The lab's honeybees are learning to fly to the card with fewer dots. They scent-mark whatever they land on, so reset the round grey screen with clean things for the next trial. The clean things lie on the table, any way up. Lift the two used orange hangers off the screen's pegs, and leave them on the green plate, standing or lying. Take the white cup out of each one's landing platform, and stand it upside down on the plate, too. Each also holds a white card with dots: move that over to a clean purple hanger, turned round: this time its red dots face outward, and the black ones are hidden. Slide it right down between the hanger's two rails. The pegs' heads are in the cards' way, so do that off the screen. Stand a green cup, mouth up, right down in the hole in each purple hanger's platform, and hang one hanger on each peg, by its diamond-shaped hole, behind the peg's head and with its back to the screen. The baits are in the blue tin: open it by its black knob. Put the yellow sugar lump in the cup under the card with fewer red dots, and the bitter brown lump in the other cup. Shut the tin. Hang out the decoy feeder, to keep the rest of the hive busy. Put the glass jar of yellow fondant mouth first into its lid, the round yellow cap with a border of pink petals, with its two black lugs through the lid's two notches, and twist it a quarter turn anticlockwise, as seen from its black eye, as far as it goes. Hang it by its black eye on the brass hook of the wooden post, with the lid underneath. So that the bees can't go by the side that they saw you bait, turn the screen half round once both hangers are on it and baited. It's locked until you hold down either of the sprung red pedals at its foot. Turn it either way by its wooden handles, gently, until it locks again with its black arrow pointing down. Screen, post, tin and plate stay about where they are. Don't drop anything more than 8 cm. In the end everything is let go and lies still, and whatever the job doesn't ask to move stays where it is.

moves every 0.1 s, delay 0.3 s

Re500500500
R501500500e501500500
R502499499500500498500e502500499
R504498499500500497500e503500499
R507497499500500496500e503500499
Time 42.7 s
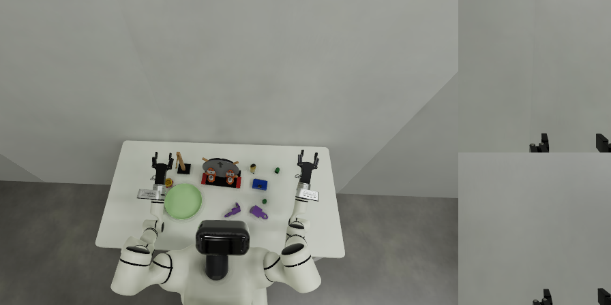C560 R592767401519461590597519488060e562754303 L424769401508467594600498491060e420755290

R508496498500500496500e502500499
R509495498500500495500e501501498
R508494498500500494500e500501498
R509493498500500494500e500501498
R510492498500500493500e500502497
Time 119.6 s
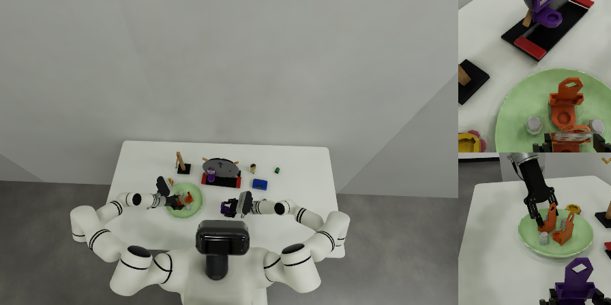C560 R493810348426564519524499597045e593734304 L438820360543586527553500415053e383715303

L499496503
L499497503
L499498503
L499498503
L499498503
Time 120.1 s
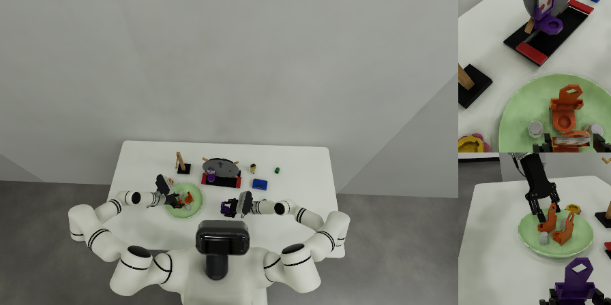C560 R493810348426564519524499597045e593734304 L438818361543586527553500415053e383714303

L499498503
L499499502
hold
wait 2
L500500500500499500460
L500500500500499500460
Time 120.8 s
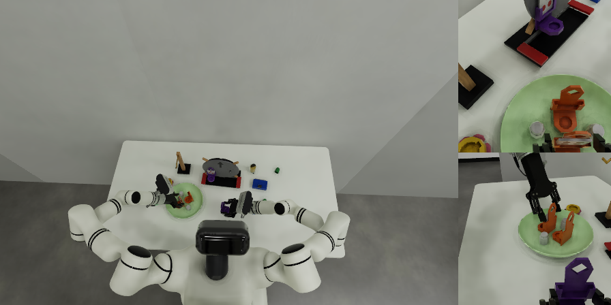C560 R493810348426564519524499597045e593734304 L438818361543586527553500415053e383714303

L500500500500500500460
L500500500500500500463
L500500500500500500463
L501500500500500500463
L501498500
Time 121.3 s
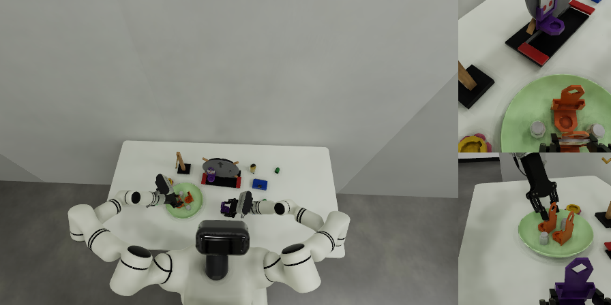C560 R493810348426564519524499597045e593734304 L438818361542586527553501415037e383713303

L501496500
L499493501
L499491501
L499488500
L500486500
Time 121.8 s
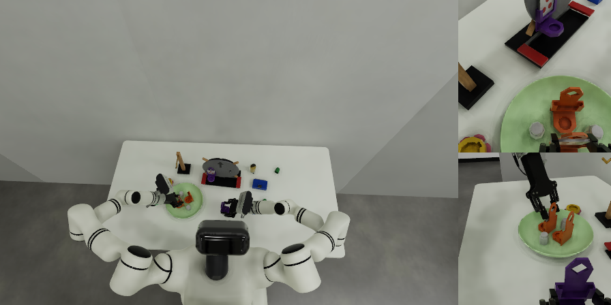C560 R493810348426564519524499597045e593734304 L438817361542586527553500415037e382712303

L499481500
L498477499
L497471500
L497467500
L509466498501506500490
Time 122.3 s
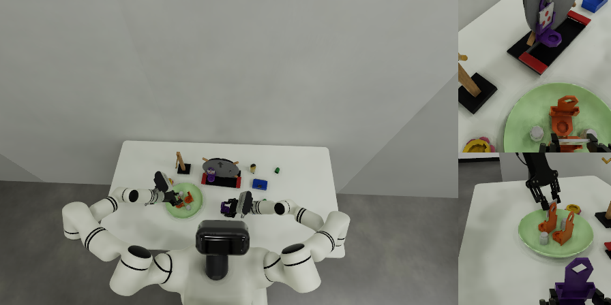C560 R493810348426564519524499597045e593734304 L438808361543586527553500415037e381705303

L521468494501513500490
L539471492501518500490
L549474491500520500490
L556477490500521500490
L557481489500521500490
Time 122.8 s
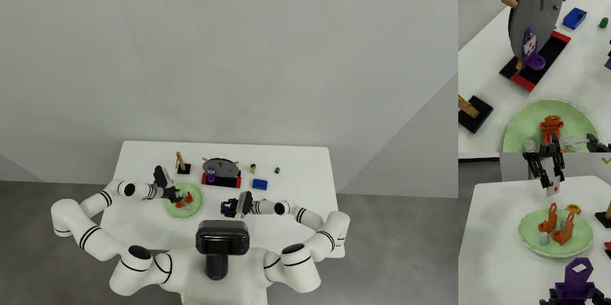C560 R493810348426564519524499597045e593734304 L446793359546586521540501408037e381696305

L558485488501522500490
L558487488501522500490
L560491488500521500490
L561494488500521500490e544515533
L549504489500518500490e539519525
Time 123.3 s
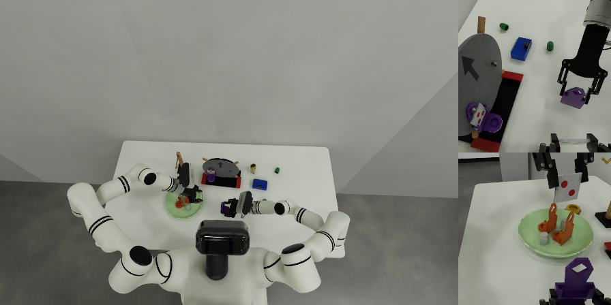C560 R493810348426564519524499597045e593734304 L473784353550586503504502400037e393696319

L536513490499515500490
L516521494499508501490
L505524497
L498524500
L498522500
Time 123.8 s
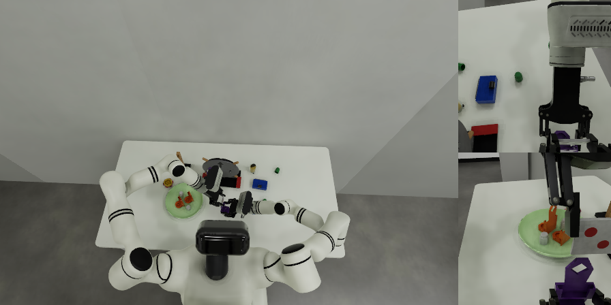C560 R493810348426564519524499597045e593734304 L494787348549587490476502403037e409702329

L499516499
L499511499
L500505500
L500502500
hold
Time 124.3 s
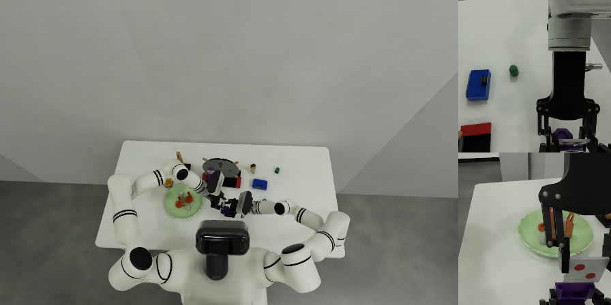C560 R493810348426564519524499597045e593734304 L493796348549587489476502403037e411708329

hold
L497506499500500500507
L495511499501500500500
L496511499
L499507499
L500505500
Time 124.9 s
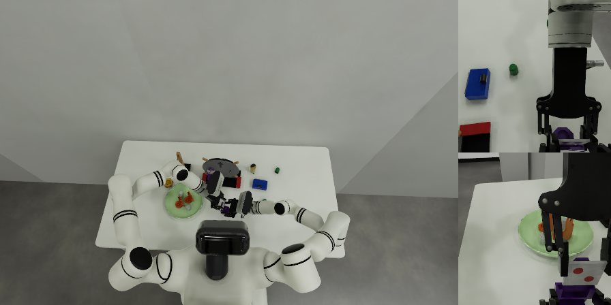C560 R493810348426564519524499597045e593734304 L492798348548587490476502403037e411709329

L500505500
L500507499
L500508499
L500509500
L500508500
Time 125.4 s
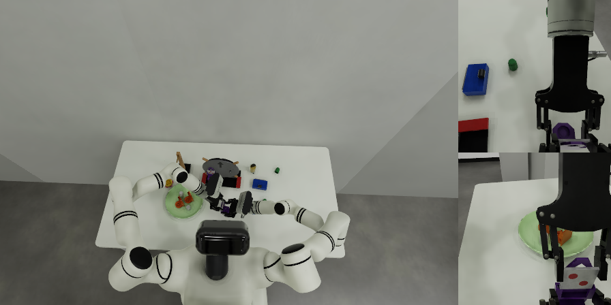C560 R493810348426564519524499597045e593734304 L492801348549587490476502403037e411711329

L500505499
L500502499
hold
hold
L500501500500500500514
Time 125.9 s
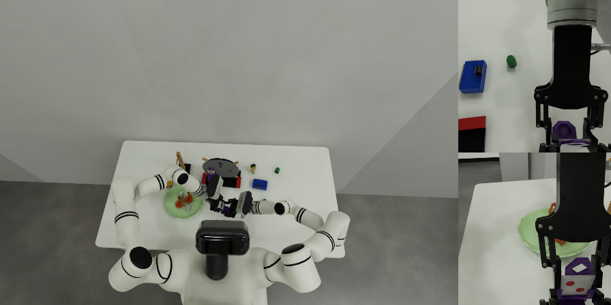C560 R493810348426564519524499597045e593734304 L492804348549587490476502403037e411713328

L500500500500500500510
L499498500500500500506
L498497501
L489482503
L481467504
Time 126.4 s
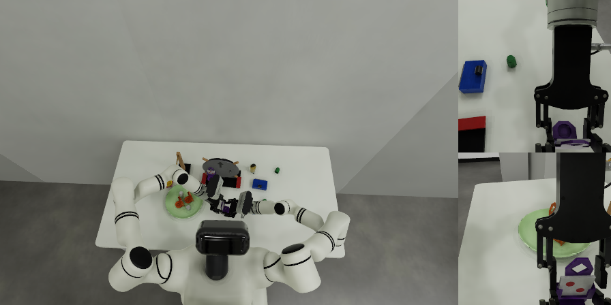C560 R493810348426564519524499597045e593734304 L492804348549587490476502403047e410712328

R503495502492505499490 L486472505499488497500
R506491504485511498490 L494485503497476494500
R509487508486512496490 L496493500496477493500
R510488507488512495490 L496494501497481494500
R510487508489511495490 L497494501497482494500
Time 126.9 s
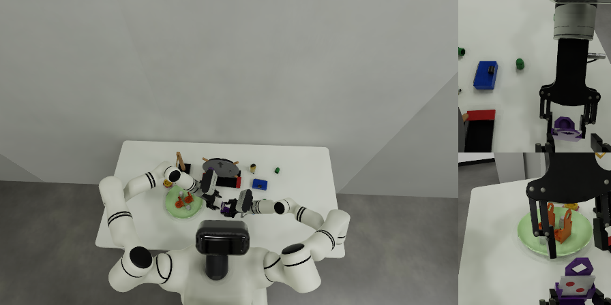C560 R494809348428567517533512594045e593731307 L488794349554584496493500400047e403707325

R510487508489511495490 L497494500496483494500
R510487508490512494490 L497494500495483493500
R509487509492512493490 L497494499495483492500
R510487509493512493490 L497495499495483492500
R510486510493512493490 L497495499495483492500
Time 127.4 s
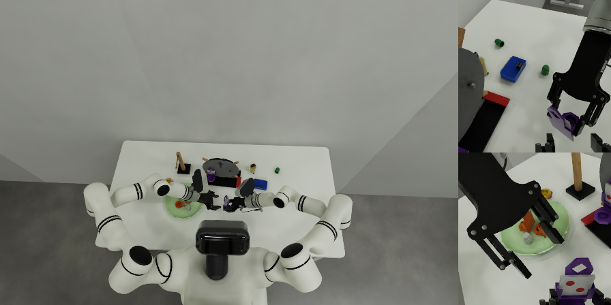C560 R499803351437576515556531577045e593718316 L487791349562578509526490404047e393706318

R513482515495518489490 L497492498490477488500e483508478
R516478519496524485490 L495490496486471483500e478521465
R515477525504523484490 L494491495484469481500
R513480526509522485490 L495492493483470480500
R506486525514520488490 L496493491480471478500
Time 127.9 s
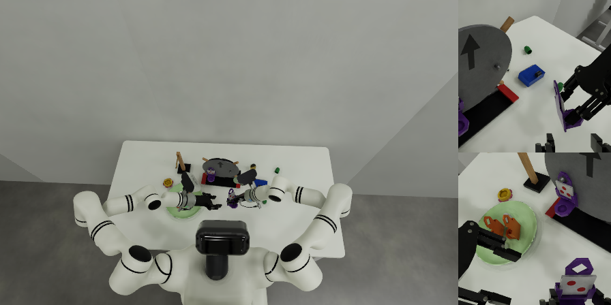C560 R505795356457588521583529548045e588710323 L486787348570567524558466426047e386710307

R502491525517519490490 L495495489478471477500
R498500521519517493490 L496496490477471476500
R493504519520516495490 L496498490476473476500
R490508514521516497490 L496500490474474475500e507514459
R488509513523515498490 L496500490474474474500
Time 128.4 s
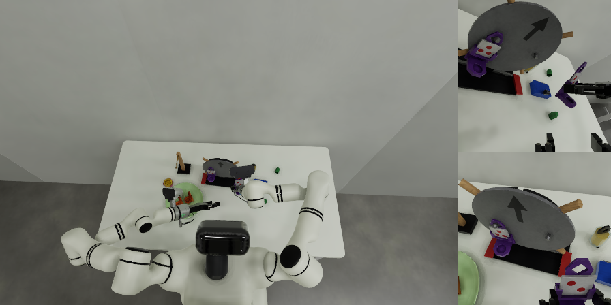C560 R512790370491584553599503511045e569711332 L484784344575551542562423482047e380725282

R480522513515509499490 L496503490473474474500
R474532517507504500490 L496505491472475474500
R477532515 L496506492471476474500
R479530509e484522485 L496507492471476474500
R484521505e490519487 L497508493471476475500
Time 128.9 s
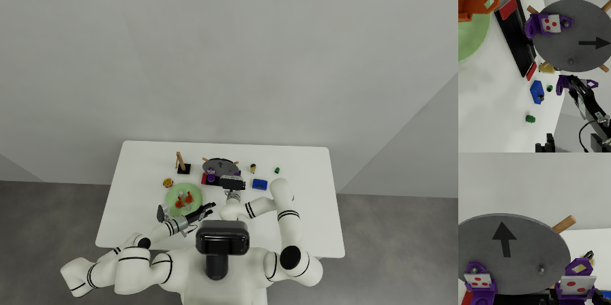C560 R507798380510565576599499487045e547726331 L482784339574540554516412544047e383732263

R489516501 L497508494470476475500
R494508501 L497507496475480480500e542517452
R497502500 L497507497480485485500e560523435
L500502498482485484500e567526429
L502500498484487485500e569525433
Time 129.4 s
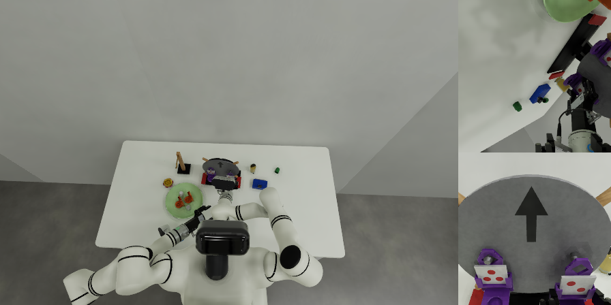C560 R500808384510564576599500488045e540734327 L480789336567541562463445575047e387733255

L502498499489491488500e563522440
Re503504498 L501498500493494492500e559519447
Re503504498 L501498501496497496500e554518452
Le552517455
Le552517455
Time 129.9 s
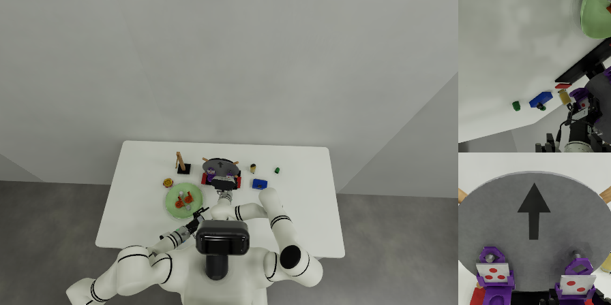C560 R500808384509564576599499488045e540734326 L480790335564543564446467577047e390735250

Le552517455
Le552516454
R501500504
R502500508
R503499510
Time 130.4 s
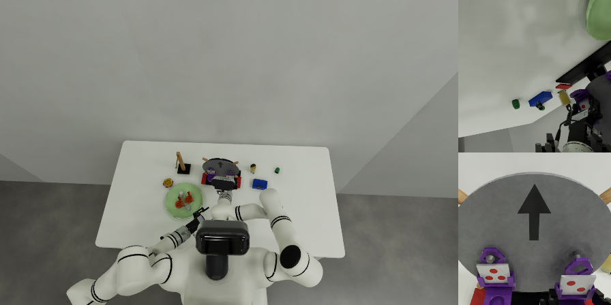C560 R500808384509564576599500488045e541735326 L480789336564543564445467577047e390735249

R503499509
R501499509
R502499509
R502500506
R502501504
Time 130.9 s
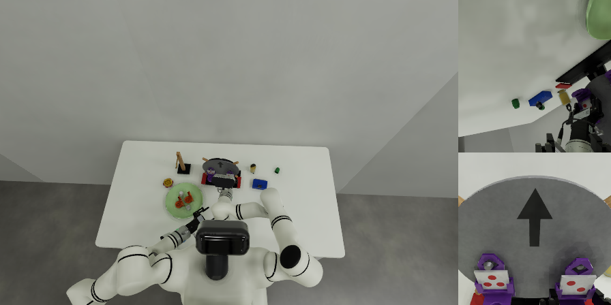C560 R501808387509565576599500488045e541734326 L480789336564543564445467577047e390735250

R501502502
R501504501
R500504500
hold
hold
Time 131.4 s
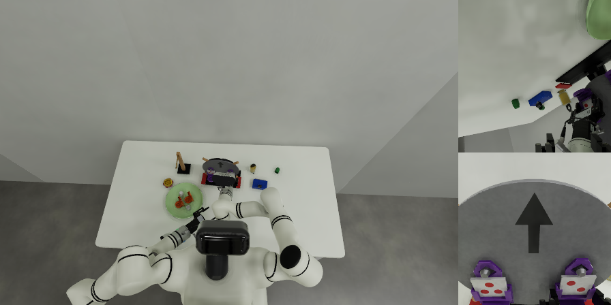C560 R501809389509564576599500488045e541734327 L480789336564543564445467577047e390735250

hold
R500500501500499500514
R500500500500499500510
R500498499500500500509
R501497498
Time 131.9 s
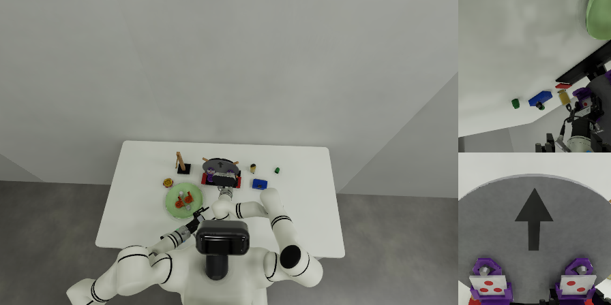C560 R501809388509564576599500488046e541734326 L480789336564543564445467577047e390735250

R499488486
R497479475
R516482483501498500500
R536489495502497500500
R557498495502499499500e559506495
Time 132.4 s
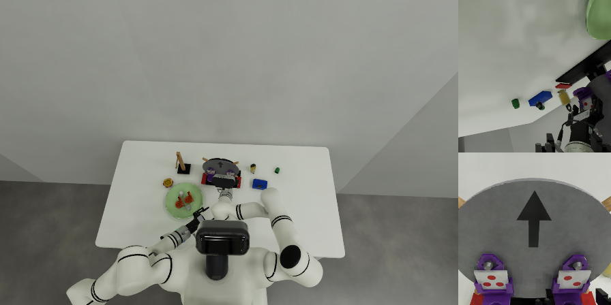C560 R500805383509565576599500489054e545734326 L480789336564543564445467577047e390735250

R561503489503498499500e565511485
R563512480502498499500
R560513477502497500500
R555515475502497500500e560508462
R554517473502497499500e563514440
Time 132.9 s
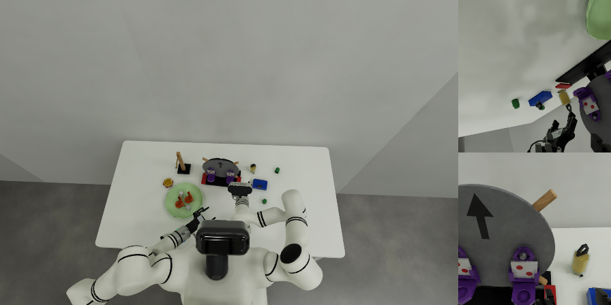C560 R522805375504562579600500496054e566736320 L480789336564543564445467577047e390735250

R551524466501498500500
R549527463501497500500
R531528466501497499500e524508439
R515526469501498498500e507512451
R496517481
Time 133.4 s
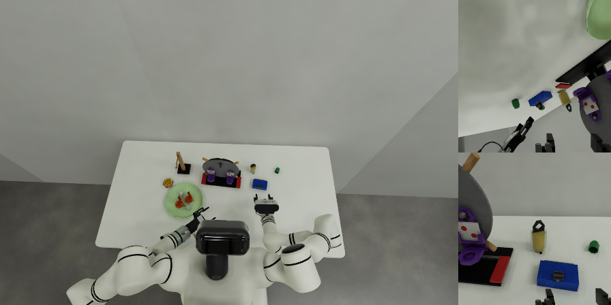C560 R545814361496558582600502503054e590740299 L480789336564543564445467577047e390735250

R489510490
R491503498e496507487
R497501498e500502488
R501501498
hold
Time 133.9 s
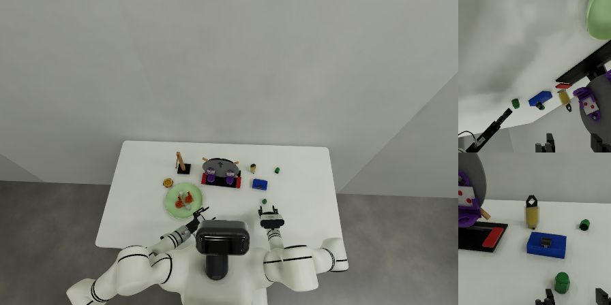C560 R546822352496557582600500506054e593744283 L480789336564543564445467577047e390735250

hold
hold
R500502503500499500478
R500503506500499500478
R500504512500500500486e498503492
R500505515e496506488
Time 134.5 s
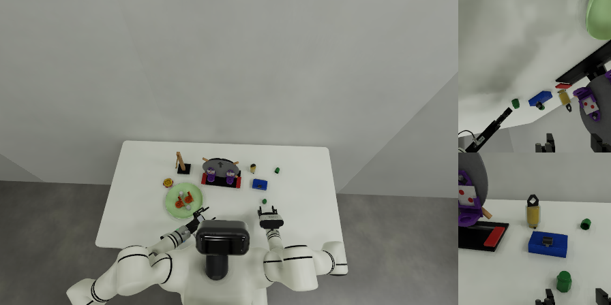C560 R546822352496557582600500505047e592745280 L480789336564543564445467577047e390735250

R498508512
R497507513
R497506515e493506496
R497506515e493507493
R498507508
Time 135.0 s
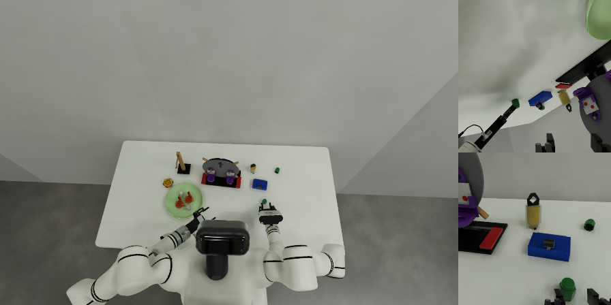C560 R546825359496558582600500505034e590747279 L480789336564543564445467577047e390735250

R498505507
R499502505
R499500502e499501496
Re500501495
hold
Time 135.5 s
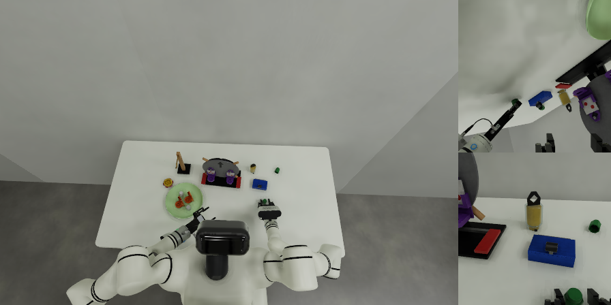C560 R545828364496557582600500506034e588749279 L480789336564543564445467577047e390735250

hold
hold
R500499501500499500466 L500500500500500500486
R500499500500499500466 L500500500500500500486
R501499501500500500479 L500500499500500500490
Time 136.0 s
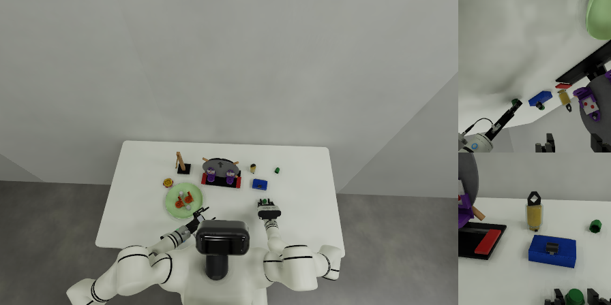C560 R545828364496557582600500506034e588749278 L480789336564543564445467577047e390735250

R501500500500500500479
R500500500500500500479
hold
hold
R500496500 L498503505496503498500
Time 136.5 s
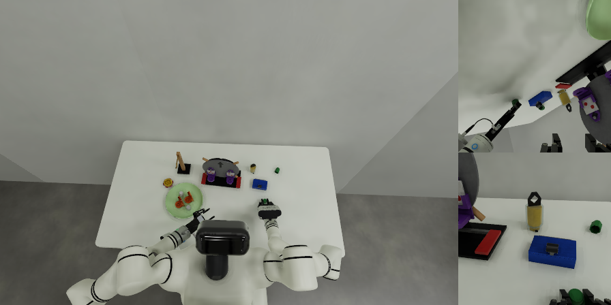C560 R545827364495557582600500506021e588749278 L480789336564543564445467577033e388733255

R500492500 L497506510491507496500
R502485500 L493510518487513494500
R502480500e507495492 L491512522483516492500
R493476498497500507490e512490495 L488513527482516492500
R482476494492500515490 L491512527482515490500
R469477494490499520490 L496511522485512490500
R459480493489499522490 L503509517486510491500
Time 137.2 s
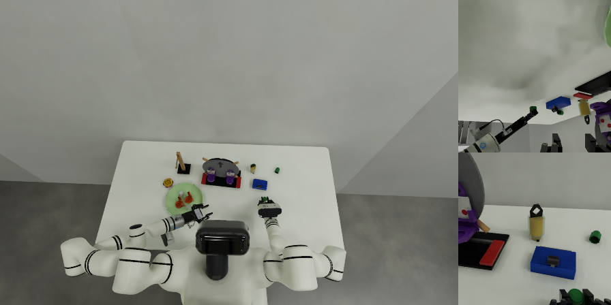C560 R543819363492558581600504506021e591746278 L476795343580548537458501591033e381725284

R452484491489498523490 L509506509490507493500
R450485492489498523490 L510503506494504495500e519519510
R450487492489498524490 L507501500496502497500e509516498
R449487492490498524490e495504504 L503501499
R451489491489499523490e492508502
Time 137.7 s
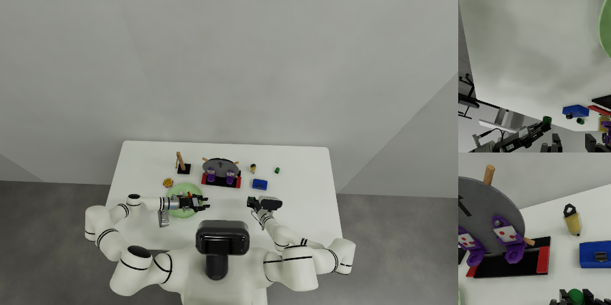C560 R522810360466564569590544503021e596741283 L476799351590542514473527592033e389725305

R448489489488499524490
R455489492491499521490
R463490495493499517490 Le501509491
R475493496495499512490 Le501510490
R483494498497499508490
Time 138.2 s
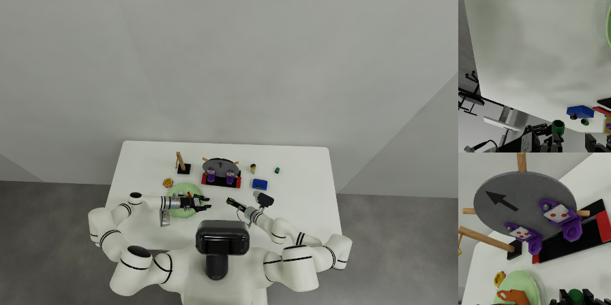C560 R497804356439555557564576494021e593743286 L477800351590542513473527592033e391728304

R493498499498500503490
R497499500 L499499502
L499500502
hold
hold
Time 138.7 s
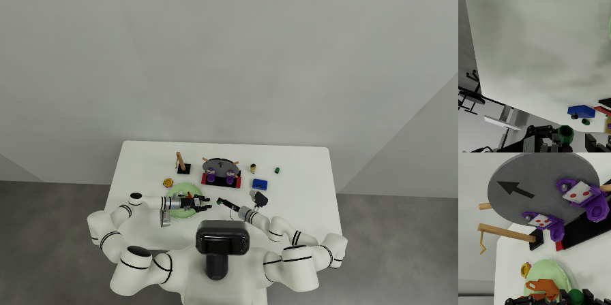C560 R490802355432551554555583491021e591745288 L477800351590541513474527592033e391730303

hold
hold
hold
hold
L508503501
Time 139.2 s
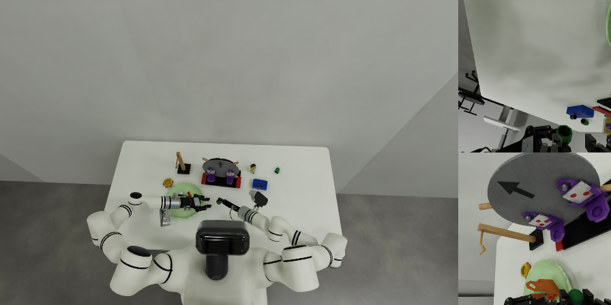C560 R489801355432551553555583491021e591745288 L477800351590542513473528592033e392731302

L517507502500499499500
L522509503
L523509503
L517506503
L511504502e508509498
L504503502e504507496
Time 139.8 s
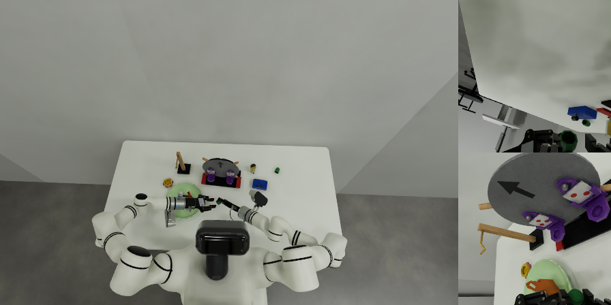C560 R489801355432551553555583491021e591745288 L484803352590541514473528592033e395734303

hold
hold
hold
L500500500501500500467
L500500500501500500467
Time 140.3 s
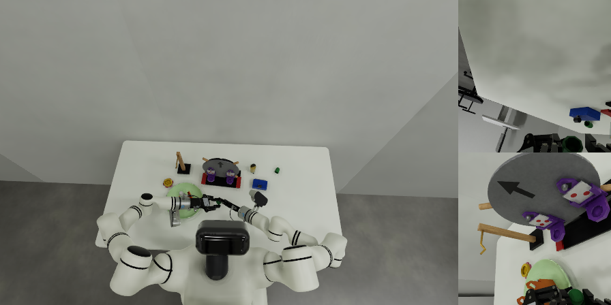C560 R489801355432551553555583491021e591745288 L487804352590541514473528592033e398737303

L500500500500500500479
L500500500500500500479
L500500500500500500479
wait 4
R501500500501500500514
R501500500501500500513
R502499500500500500511
R503498499
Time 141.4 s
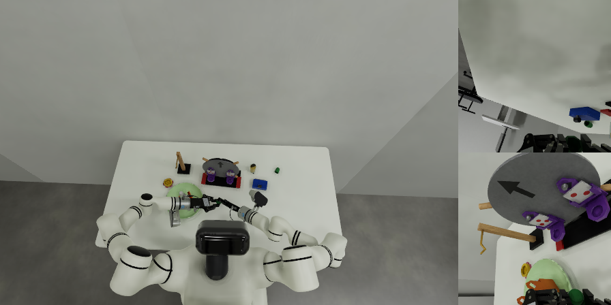C560 R489801355432550553555583491022e591745287 L487804352590541514473528592021e398737303

R513491492
R522486485
R528492485503493490500 L499500504505504505490
R527498487506486481500 L497500508510509510490
R532501499510479473500 L495498514517515518490
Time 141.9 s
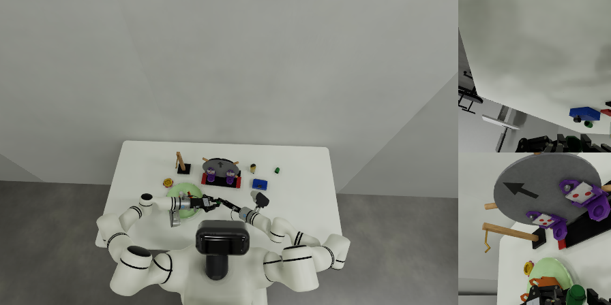C560 R493797351432550553554584491032e594739290 L487804352590541514473528592021e397735305

R537504508511476470500 L493499517521518523490
R539503520512475469500 L493496520523519524490
R536503522511474470500 L492497520522519524490
R533502527512473471500 L493496520523520524490
R530501528512473472500e467450531 L493495520523520524490
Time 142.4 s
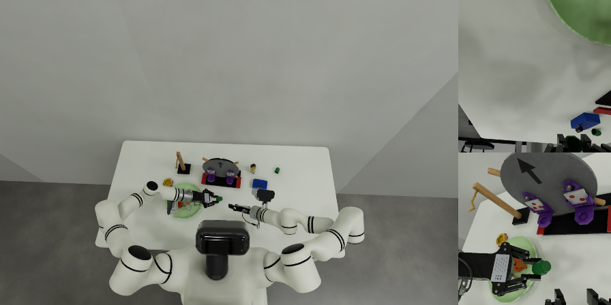C560 R508800348442573537582552525032e599715308 L485804358577563508494494600021e398723315

R520499524509478478500e479475516 L495495516519516519490
R516502514504487485500 L497495514515512514490
R514504511503489487500 L497497511512510512490e512483509
R514505511504487486500 L497496511512510512490e512486508
R513505511504487486500 L497498510512511512490
